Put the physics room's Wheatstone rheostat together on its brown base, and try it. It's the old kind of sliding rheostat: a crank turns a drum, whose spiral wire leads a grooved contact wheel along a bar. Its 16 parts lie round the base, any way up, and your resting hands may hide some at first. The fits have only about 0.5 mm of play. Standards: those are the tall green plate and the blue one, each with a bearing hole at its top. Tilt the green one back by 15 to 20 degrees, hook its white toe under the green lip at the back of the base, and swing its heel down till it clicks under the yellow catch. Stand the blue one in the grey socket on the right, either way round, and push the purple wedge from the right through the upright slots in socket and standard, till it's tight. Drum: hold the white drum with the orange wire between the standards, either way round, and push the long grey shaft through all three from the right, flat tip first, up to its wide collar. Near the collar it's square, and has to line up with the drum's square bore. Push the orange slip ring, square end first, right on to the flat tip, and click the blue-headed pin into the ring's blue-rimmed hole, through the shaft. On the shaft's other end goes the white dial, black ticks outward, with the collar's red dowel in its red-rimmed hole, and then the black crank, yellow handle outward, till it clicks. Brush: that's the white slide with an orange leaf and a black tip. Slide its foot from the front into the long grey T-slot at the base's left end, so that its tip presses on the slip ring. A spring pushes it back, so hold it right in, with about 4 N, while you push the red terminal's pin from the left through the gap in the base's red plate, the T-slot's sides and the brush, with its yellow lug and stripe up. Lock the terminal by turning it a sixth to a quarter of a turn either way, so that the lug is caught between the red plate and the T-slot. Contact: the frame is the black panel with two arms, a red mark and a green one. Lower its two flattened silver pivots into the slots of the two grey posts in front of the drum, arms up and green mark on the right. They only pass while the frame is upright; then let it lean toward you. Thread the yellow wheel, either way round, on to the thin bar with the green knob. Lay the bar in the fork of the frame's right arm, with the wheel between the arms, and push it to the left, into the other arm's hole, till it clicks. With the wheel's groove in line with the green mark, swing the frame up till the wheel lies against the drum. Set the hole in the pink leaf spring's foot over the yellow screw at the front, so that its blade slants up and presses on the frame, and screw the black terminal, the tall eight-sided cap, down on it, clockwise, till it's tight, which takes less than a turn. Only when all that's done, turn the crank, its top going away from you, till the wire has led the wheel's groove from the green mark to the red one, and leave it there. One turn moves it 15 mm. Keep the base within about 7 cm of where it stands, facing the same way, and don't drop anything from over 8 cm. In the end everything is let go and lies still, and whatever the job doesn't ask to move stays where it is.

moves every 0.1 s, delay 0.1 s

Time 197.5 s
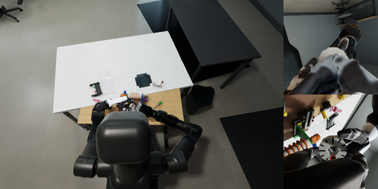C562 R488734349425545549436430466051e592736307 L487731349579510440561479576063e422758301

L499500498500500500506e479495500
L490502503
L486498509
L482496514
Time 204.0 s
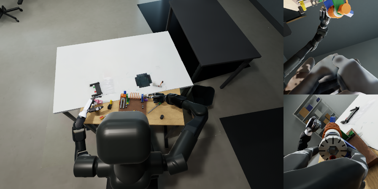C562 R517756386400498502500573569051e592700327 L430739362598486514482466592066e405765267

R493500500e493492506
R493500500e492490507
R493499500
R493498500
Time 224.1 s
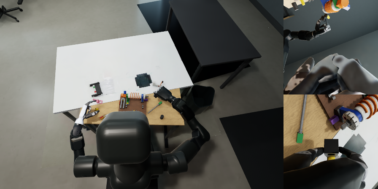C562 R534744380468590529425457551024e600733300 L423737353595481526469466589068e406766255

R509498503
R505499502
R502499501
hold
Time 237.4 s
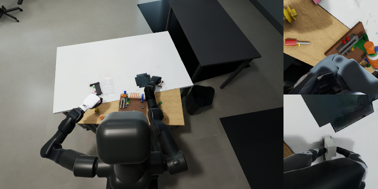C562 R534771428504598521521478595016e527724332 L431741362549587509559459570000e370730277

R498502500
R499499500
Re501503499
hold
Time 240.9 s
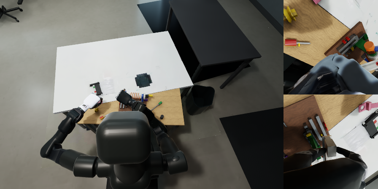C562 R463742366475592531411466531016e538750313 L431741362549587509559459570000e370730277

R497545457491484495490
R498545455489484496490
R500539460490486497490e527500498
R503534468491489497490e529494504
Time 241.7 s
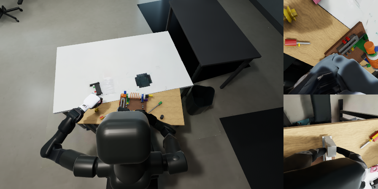C562 R462767340476597500403476506016e554751312 L431741362549587509559459570000e370730277

R505500513
R504499508
R501498503
R500498501
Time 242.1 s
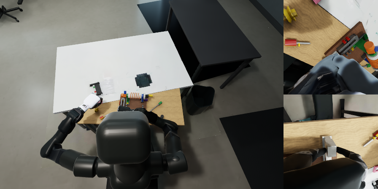C562 R463767343477597501403477505016e556747316 L431741362549587509559459570000e370730277

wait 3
R501501501499500499490
R502503501498500498490
R502503504e506486513
R503502507e509482516
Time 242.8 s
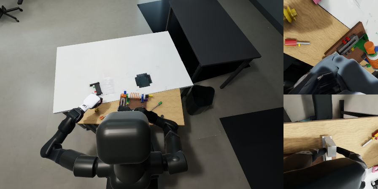C562 R462767343477597498403477505016e557745317 L431741362549587509559459570000e370730277

R504501510
R504501511
R502500508
R501500507e505484513
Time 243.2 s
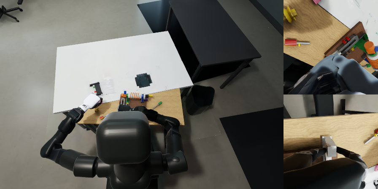C562 R463767346478598499403478506016e558741321 L431741362549587509559459570000e370730277

R501501507e505482514
R502500509
R502500510
R501500506
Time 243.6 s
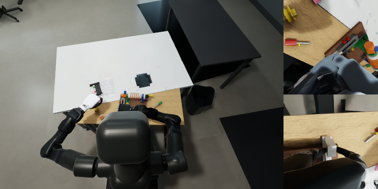C562 R463767348478598499403478505016e560737324 L431741362549587509559459570000e370730277

R500500503e502489507
Re502490507
R501499502
hold
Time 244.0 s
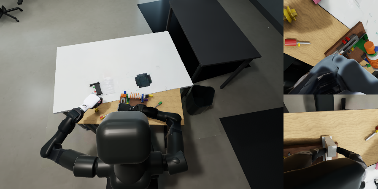C562 R463767349479598499402479505016e560735326 L431741362549587509559459570000e370730277

hold
hold
R502502504
R503502508
R503502513
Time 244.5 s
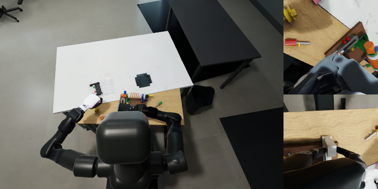C562 R463767350478598499403478505016e560733327 L431741362549587509559459570000e370730277

R503502516e500485510
R503502518e499483511
R504501520502502498490
R503501516501502498490
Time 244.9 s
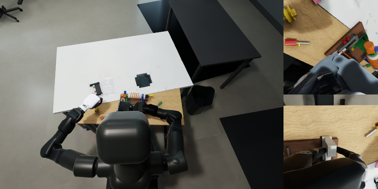C562 R464767354478597498403478504016e560730329 L431741362549587509559459570000e370730277

R502501508
R502501503
R502502502
R502502502
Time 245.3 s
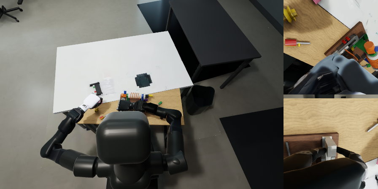C562 R464767356478598498402478504016e559728330 L431741362549587509559459570000e370730277

R501502502
R501501501
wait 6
R501500504
R502500508
R502500512
R502500515
R502501517e497482510
R502501519e496480512
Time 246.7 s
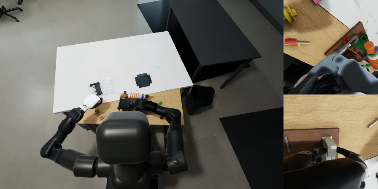C562 R464767359478597496403478503016e558726332 L431741362549587509559459570000e370730277

R503499522503502499490
R501498518
R503499511
R504499506e502487506
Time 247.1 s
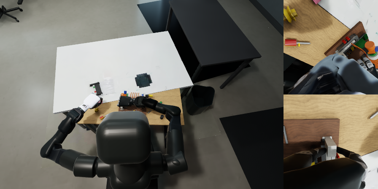C562 R464767364478598498402478504016e557722334 L431741362549587509559459570000e370730277

R503500503e503488505
R504499504
R500498504
R497500504
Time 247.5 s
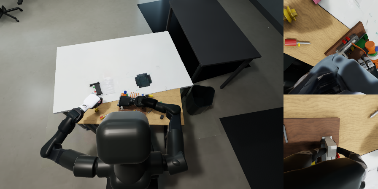C562 R464767364478598498402478504016e557719335 L431741362549587509559459570000e370730277

R499500504
R501500503e500490504
Re500491504
R501499502
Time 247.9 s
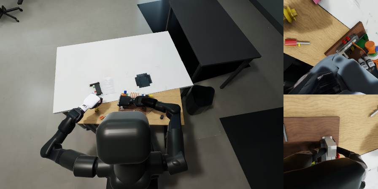C562 R464767365478598498402479504016e557718336 L431741362549587509559459570000e370730277

R500498502
hold
hold
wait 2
R501500502
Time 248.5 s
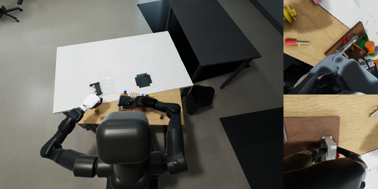C562 R464767365479598499402479504016e557717336 L431741362549587509559459570000e370730277

R501499503
R503499503
R505500503
R504500502e502492503
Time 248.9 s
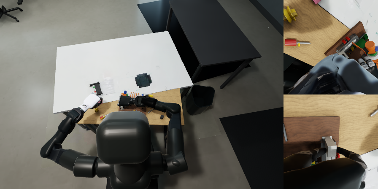C562 R464767365478598498402478504016e557716336 L431741362549587509559459570000e370730277

R504500502e502492503
R501499503
R498500503
R499500503
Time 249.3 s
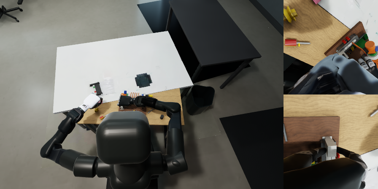C562 R464767365478598498403478504016e557715337 L431741362549587509559459570000e370730277

R501500503
R501500503
R501500503e499494502
R501500502e499494502
R501499503
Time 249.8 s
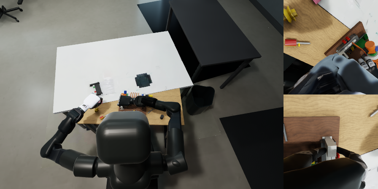C562 R464767365478598498402478504016e557714337 L431741362549587509559459570000e370730277

R501500503
R501500503
R501500502
R501500502
R501500502 L496512502498493502534
R501500502 L492524503496486504534
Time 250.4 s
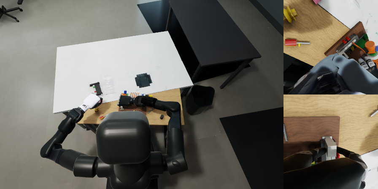C562 R464767365478598498402478504016e557713338 L429742363548587511556460572009e370731277

R501500502 L490532499494482504522
R501500502 L490536494491480502505
R501500502 L488534489490478499500
R501500502 L488532486490478497500e525537485
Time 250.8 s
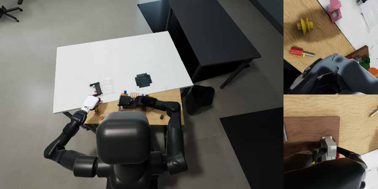C562 R464767365478598498402478504016e557713338 L422753363539591516533470589028e374738275

R501500502 L490530481490479495500e529541482
R501500502 L492530478490478491500
R501500502 L493530474489479491500
R501500502 L493529472489479490500
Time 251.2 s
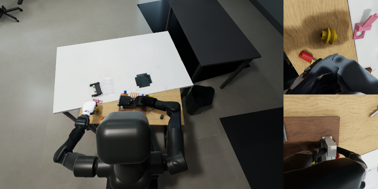C562 R464767365478598498402478504016e557713338 L416763357538591516503481598028e386751270

R501500502 L499529471490479488500e559545479
R501500502 L504530469489479487500e562541481
R501500502 L514529473490483487500
R501500502 L520525479492486489500
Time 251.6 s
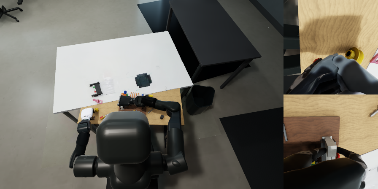C562 R464767365478598498402478504016e557713338 L413771348543589516477493597028e401763265

R501500502 L521517489495492493500e546518497
R501500502 L522511497498497495500
R501500502 L517506501499500497500
R501500502 L508503500e513504501
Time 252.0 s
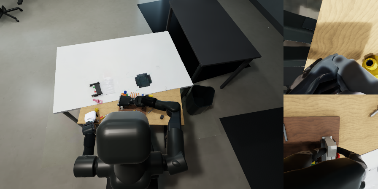C562 R464767365478598498402478504016e557713338 L420776345549586517467500594028e415769263

R501500502 L503501499e508502500
R501500502
R501500502
R501500502
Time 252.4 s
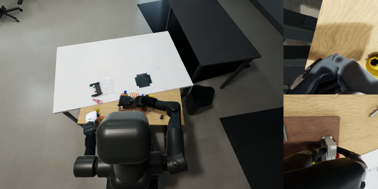C562 R464767365478598498402478504016e557713338 L421777345549586516468501595028e418770264

R501500502
R501500502
R501500502
R501500502
R501500502 L505501502500501499500
R501500502 L511503504501502499500
R501500502 L514503505e526505504
R501500502 L514503505e532506505
R501500502 L514502505
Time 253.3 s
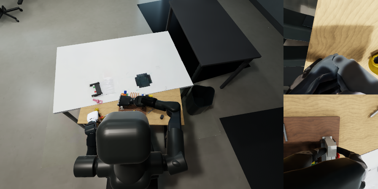C562 R464767365478598498402478504016e557713338 L424778346549586515469501595028e423771264

R501500502 L513502505
R501500502 L508501503e518502503
R501500502 L504501502e515502502
R501500502 L505501501
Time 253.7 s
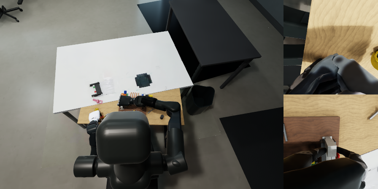C562 R464767365478598498402478504016e557713338 L426778347549586516469501595028e429772266

R501500502 L503501501
R501500502 L503501501
R501500502 L503501501
R501500502 L502501501
R501500502 L502501500
R501500502 L502501500500502500469
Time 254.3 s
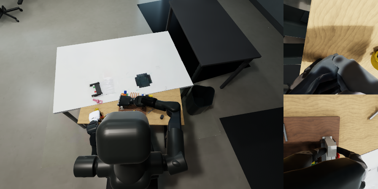C562 R464767365478598498402478504016e557713338 L426778347549586516468501595028e431772266

R501500502 L502501500500502500469
R501500502 L501501500500501500485
R501500502 L500500500500500500485
R501500502 L500500500500500500485
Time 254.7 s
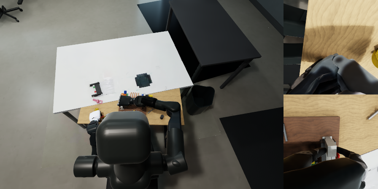C562 R464767365478598498402478504016e557713338 L427778347550585515470501595021e430772266

R501500502
R501500502
R501500502
R501500502
R501500502
R501500502
R501500502
R501500502
R501500502 L491496502
R501500502 L483493504
R501500502 L478489509500502501490e489496516
R501500502 L478486514501504501490e472492517
R501500502 L496487524498512500490
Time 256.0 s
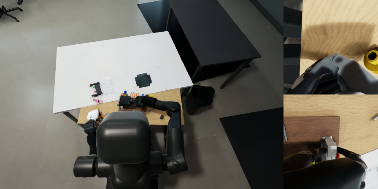C562 R464767365478598498402478504016e557713338 L423776349553584513474502597021e423770271

R501500502 L508490530494520501490
R501500502 L509492529489523504490e435462547
R501500502 L506491528488521504490
R501500502 L497491524485520505490
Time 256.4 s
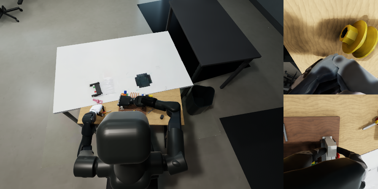C562 R464767365478598498402478504016e557713338 L431776357555582483505517598021e405759284

R501500502 L494489523484517504490
R501500502 L489486524482514504490
R501500502 L487484526480511503490
R501500502 L489483533482507503490
